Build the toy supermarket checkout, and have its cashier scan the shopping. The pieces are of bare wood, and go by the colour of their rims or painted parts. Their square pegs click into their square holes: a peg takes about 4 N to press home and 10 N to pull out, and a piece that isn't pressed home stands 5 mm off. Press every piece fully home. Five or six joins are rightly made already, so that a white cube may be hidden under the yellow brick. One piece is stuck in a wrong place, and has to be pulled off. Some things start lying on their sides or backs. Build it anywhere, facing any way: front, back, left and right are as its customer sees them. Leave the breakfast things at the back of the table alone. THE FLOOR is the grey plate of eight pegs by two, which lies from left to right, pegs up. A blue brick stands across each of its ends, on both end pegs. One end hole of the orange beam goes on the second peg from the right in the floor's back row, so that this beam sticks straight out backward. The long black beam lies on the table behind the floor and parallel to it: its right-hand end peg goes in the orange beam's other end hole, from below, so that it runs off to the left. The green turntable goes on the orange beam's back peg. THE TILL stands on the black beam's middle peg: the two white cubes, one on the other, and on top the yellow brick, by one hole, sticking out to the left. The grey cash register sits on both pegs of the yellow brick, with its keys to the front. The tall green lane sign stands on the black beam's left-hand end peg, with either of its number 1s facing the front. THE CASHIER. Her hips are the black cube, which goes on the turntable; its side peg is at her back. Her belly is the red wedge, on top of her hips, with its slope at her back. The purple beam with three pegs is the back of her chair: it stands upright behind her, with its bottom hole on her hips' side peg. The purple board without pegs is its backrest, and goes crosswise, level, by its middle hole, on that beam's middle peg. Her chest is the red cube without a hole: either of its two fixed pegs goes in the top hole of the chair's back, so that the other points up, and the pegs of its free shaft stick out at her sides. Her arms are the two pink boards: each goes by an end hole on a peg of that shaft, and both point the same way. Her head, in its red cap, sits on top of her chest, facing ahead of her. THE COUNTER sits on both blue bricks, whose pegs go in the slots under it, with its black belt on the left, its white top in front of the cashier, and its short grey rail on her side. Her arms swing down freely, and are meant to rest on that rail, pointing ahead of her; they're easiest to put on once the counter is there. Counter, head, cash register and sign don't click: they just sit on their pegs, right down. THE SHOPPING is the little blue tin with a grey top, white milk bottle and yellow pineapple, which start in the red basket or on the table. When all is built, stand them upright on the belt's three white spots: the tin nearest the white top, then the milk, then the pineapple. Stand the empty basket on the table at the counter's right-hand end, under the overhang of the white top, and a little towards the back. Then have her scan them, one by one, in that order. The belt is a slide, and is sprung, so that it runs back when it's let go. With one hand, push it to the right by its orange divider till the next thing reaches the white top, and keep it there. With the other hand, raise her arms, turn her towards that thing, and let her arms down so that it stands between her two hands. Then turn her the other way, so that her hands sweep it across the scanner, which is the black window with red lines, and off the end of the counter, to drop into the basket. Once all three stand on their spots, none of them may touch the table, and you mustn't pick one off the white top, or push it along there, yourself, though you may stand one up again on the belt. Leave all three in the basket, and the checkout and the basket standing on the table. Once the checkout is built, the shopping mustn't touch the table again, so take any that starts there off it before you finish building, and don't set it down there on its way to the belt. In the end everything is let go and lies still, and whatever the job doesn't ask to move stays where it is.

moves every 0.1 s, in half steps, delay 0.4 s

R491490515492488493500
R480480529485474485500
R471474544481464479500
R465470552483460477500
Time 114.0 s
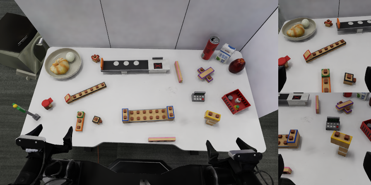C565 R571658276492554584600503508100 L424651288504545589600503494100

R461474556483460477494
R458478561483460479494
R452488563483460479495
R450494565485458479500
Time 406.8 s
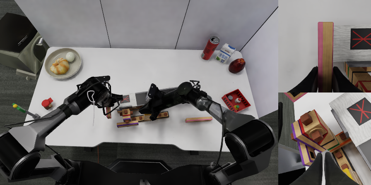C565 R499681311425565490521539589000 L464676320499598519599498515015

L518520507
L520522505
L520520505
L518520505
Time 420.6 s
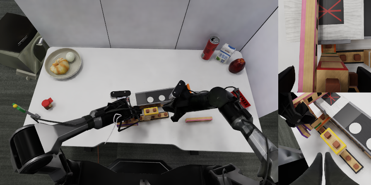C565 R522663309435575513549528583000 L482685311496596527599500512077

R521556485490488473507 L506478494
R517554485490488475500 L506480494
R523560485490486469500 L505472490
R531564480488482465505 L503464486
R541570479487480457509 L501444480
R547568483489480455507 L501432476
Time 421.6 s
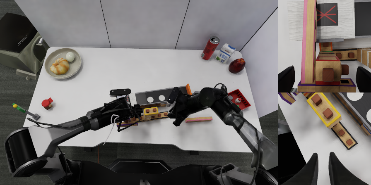C565 R531678306459591501546520586012 L483677310498596529599498512077

R558542500495478454507 L502494492
R560538504497478452505 L502496492
R559534508497478452508 L502496492
R559530512499476454506 L502498496
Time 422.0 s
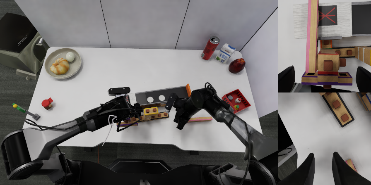C565 R540687304483598495540512591021 L483672309498596529599498513077

R557526515499476454507
R555522517501476454500
R555520517499476454500
R553518517499474454500
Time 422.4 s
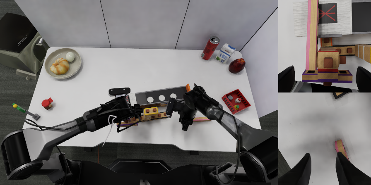C565 R549693304507599492532505595029 L483672308498596529599499512077

R537514510498482468500
R532512506498484470500
R530512504496484470500
R532514504496484470500
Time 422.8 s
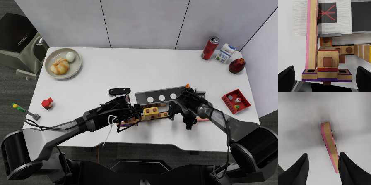C565 R558697307532595496520498598035 L483672308498596528599499512077

R524510501497488478500
R520508499495490482500
R518508497495490482500
R518510497493488480500
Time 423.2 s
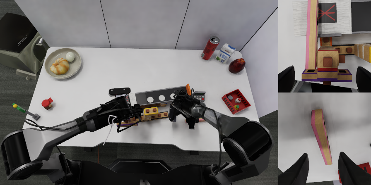C565 R565699310549587500508495600035 L483672308498596528599499512077

R520510497495488480500
R520510497495490480500
R518508495495492482500
R512506495495494488500
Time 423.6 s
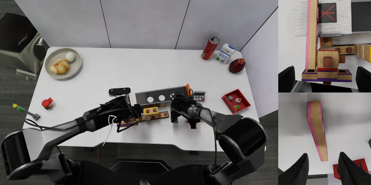C565 R568700311557582502502496600035 L483672308498596528599499512077

R508502494496496492500
R504502494498496494500
R504502494498498494500
R504502494498498494500
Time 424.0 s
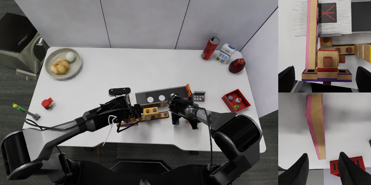C565 R570701311563578504497498600035 L483672308498596528599499512077

R504502494498498494500
R502500496
hold
hold
